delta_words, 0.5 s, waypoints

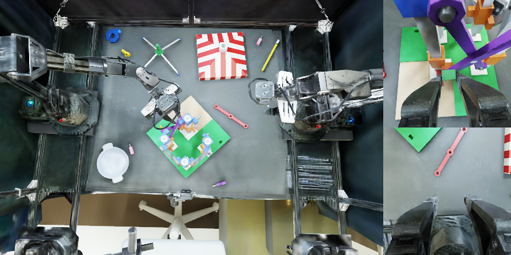R 243 725 204, -33 94 1, 3 -1 100, 33. L -59 803 178, 50 67 -55, -75 1 -66, 17. Camera 935, 0 98 18, 100 0 0

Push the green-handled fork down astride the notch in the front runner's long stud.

R right 0 open 1 L down 12 near 1 tipaway 0 close 17
